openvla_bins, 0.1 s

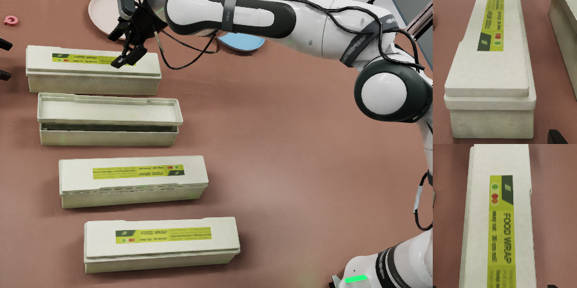R -259 -229 1006, -75 45 49, -21 -86 46, 84. L -492 -195 965, 65 23 73, 21 86 -46, 89. Camera 892, 32 -51 -80

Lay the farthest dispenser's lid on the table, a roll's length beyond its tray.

123 131 131 128 128 128 255 131 129 132 128 128 128 255
